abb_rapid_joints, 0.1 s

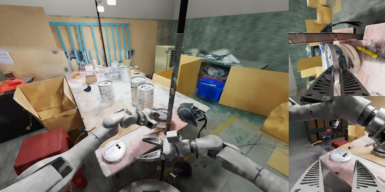R joints -69 -44 -29 -100 26 -1 50, 273 44 92, 18 94 -29, 98 -19 -1, 103. L joints 46 23 37 -85 64 -15 -31, 535 -61 92, 64 -58 -50, -28 42 -86, 16. Base. Camera -118 26 640, 87 1 -50, 0 -100 -1
T_ROB_R: MoveAbsJ [-69.0,-43.9,-28.7,-100.2,26.1,-0.8,50.0], vmax, fine, tool0;
T_ROB_R: g_MoveTo 102.7;
T_ROB_L: MoveAbsJ [45.5,22.7,36.9,-84.6,63.6,-14.7,-30.8], vmax, fine, tool0;
T_ROB_L: g_MoveTo 16.0;
Set_base [0.0,0.0,0.0];

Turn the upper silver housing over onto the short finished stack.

T_ROB_R: g_MoveTo 102.0;
T_ROB_L: MoveAbsJ [45.5,22.7,37.2,-84.0,63.8,-14.7,-30.1], vmax, fine, tool0;
T_ROB_L: g_MoveTo 0.0;
Set_base [-0.1,0.1,0.0];
